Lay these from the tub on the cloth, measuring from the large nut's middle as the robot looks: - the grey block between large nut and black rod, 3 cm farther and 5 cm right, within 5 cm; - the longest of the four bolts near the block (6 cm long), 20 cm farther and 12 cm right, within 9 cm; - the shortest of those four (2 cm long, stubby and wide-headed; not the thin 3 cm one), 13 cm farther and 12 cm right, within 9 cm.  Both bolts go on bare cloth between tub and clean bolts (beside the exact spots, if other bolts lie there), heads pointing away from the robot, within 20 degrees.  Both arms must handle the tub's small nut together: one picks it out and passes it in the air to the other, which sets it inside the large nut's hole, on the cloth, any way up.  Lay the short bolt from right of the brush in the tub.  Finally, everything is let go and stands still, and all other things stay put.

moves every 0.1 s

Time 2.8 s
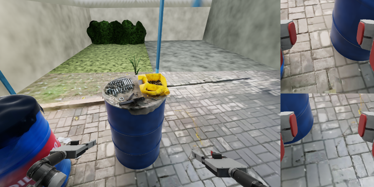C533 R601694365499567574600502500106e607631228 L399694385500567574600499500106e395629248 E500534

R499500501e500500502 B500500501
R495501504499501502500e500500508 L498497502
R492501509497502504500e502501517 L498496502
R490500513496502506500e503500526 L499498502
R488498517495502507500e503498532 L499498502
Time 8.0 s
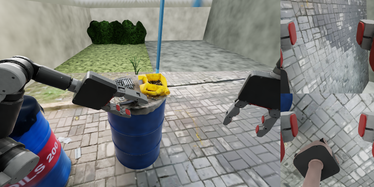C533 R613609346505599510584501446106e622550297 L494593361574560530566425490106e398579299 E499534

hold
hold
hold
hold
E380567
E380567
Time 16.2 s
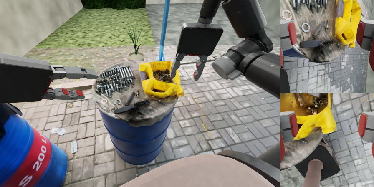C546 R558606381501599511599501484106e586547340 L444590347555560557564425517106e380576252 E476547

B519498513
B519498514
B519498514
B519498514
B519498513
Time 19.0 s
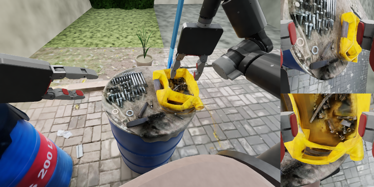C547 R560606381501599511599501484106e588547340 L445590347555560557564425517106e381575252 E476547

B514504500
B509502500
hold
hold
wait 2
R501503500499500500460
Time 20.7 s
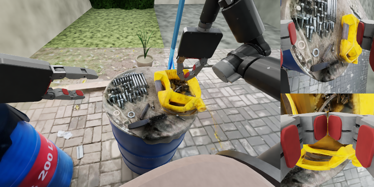C546 R561607380501599511599501484009e589548339 L444587346555560557564425517106e380573251 E476547

R501503500
R501503500
R501502500
R501502500
R501503500
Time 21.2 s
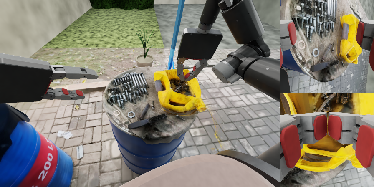C546 R561609380501599511599501484009e589549339 L444587346555560557564425517106e380573251 E476547

R501503500
R501502500
R501502500
R501503500
R501503500
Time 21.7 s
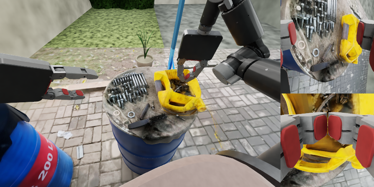C546 R562610380501599511599501484009e590550340 L444587346555560557564425517106e380573251 E476547

hold
hold
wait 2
R500500500500501500500e499500500
R500501500500503500500e500501500
R500503499500506501500e501502500
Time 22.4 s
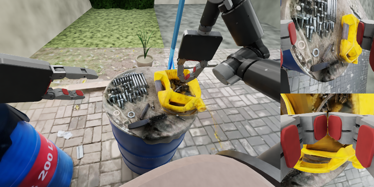C546 R562610380501599511598501482009e590551340 L444587346555560557564425517106e380573251 E476547

R501504500499509502500e502503500
R501505500499512502500e502504500
R501506500499515502500e503505500
R501507500499516503500e504506500
R502507500499518503500e505507500
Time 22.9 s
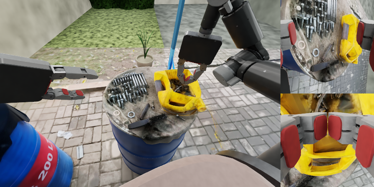C546 R563613379499600509589505456009e592553340 L444587346555560557564425517106e380573251 E476547

R502508500499520503500e505508500
R502509500499522504500e506509500
R503510500498523504500e506509500
R504510500498524503500e506508500
R503509500498526503500e506508499
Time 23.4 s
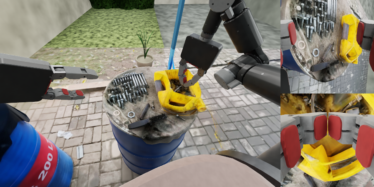C546 R564618379496600507561508421009e595558340 L444587346555560557564425517106e380573251 E476547

R504509500498527504500e506509499
R504510500498527504500e507510499
R504510499497527503500e507509499
R504510499497526503500e506508499
R504509500497526503500e507509498
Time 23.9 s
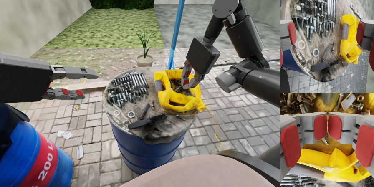C546 R566623379492600505514506401009e598562339 L444587346555560557564425517106e380573251 E476547

R505509500497527503500e507509498
R505509500497526503500e507509498
R505509500498525503500e507509498
R505508500498524502500e506508498
R505507500497522502500e505506498
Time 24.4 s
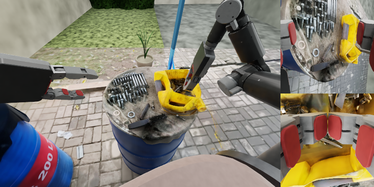C546 R568627379489599505467501406009e602566338 L444587346555560557564425517106e380573251 E476547

R505507500497521502500e505505498
R504506500498520502500e505506498
R504505500498518502500e505505498
R503505500498515501500e504504499
R503504500498512501500e503503499
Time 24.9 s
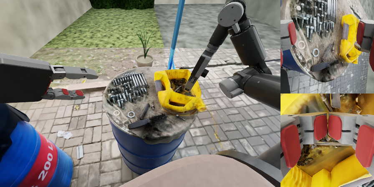C546 R570630379488599505437496422009e604569337 L444587346555560557564425517106e380573251 E476547

R503503501499510501500e502503499
R502502501499507500500e502503499
R501502500500504500500e501501500
Re501502499
hold
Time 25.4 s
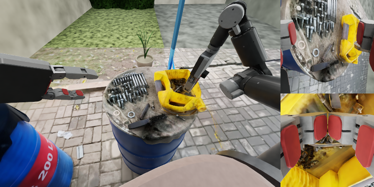C546 R571631379487599505431495428009e605570337 L444587346555560557564425517106e380573251 E476547

hold
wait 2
R499503499499498499520
R499505498498497498520
R499505499498496498507
R499504499499497499500
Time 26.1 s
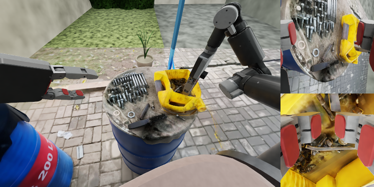C546 R571633378490599502434495425025e604569337 L444587346555560557564425517106e380573251 E476547

R499504499
R500505500
R500505500
R500504500
R500503500
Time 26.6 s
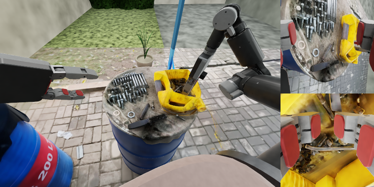C546 R570633379489599503434495425027e604570337 L444587346555560557564425517106e380573251 E476547

R500504500
R500504500
R500505499
R500500500 B500500500
R500500500
R500502500
R501497499
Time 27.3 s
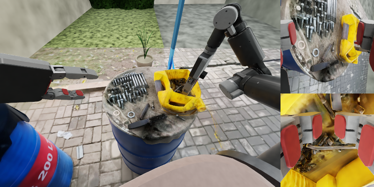C546 R571633379489599503434495425026e604569337 L444587346555560557564425517106e380573251 E476547

R500495499
R500495499
hold
hold
hold
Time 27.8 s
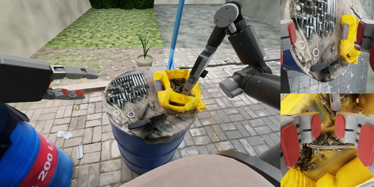C546 R571631379489599502434495425029e604568337 L444587346555560557564425517106e380573251 E476547

hold
hold
hold
hold
hold
